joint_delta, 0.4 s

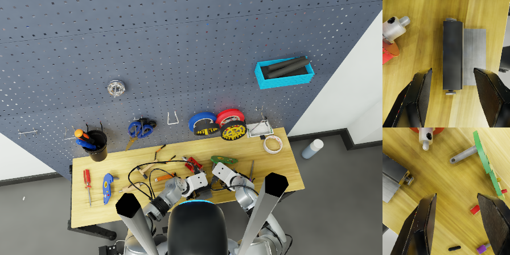R joints -25 -33 25 -7 -4 52 29, 292 -134 80, 49 27 -83, 75 -62 24, 40. L joints -39 14 -43 18 9 43 -42, 254 -24 40, 13 -48 -87, -96 -29 1, 42. Camera 6 17 1128, 43 -3 -90, -4 -100 1

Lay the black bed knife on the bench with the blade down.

R500500499502500500500499 L488493494512504498500499
